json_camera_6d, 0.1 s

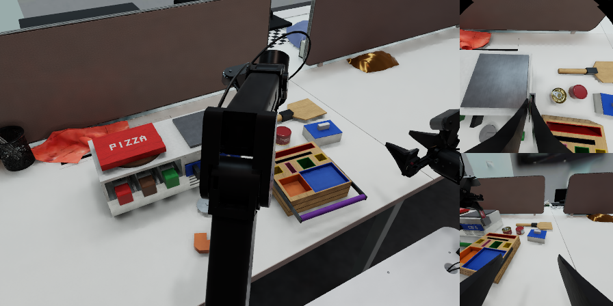R 404 -29 773, -55 -47 69, 83 -34 44, 88. L 24 -88 823, -32 14 94, 89 -29 35, 4. Camera 631, 0 -76 -65
{"right": {"position": [0.404, -0.029, 0.773], "rotation": [-0.026, -0.818, -0.575, 0.833, -0.335, 0.440], "gripper": 0.088}, "left": {"position": [0.024, -0.088, 0.823], "rotation": [-0.321, -0.946, 0.035, 0.890, -0.289, 0.353], "gripper": 0.004}}

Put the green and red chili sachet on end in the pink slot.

{"right": {"position": [0.404, -0.029, 0.773], "rotation": [-0.026, -0.818, -0.575, 0.833, -0.335, 0.440], "gripper": 0.088}, "left": {"position": [0.029, -0.107, 0.797], "rotation": [-0.327, -0.945, 0.025, 0.880, -0.295, 0.372], "gripper": 0.000}}
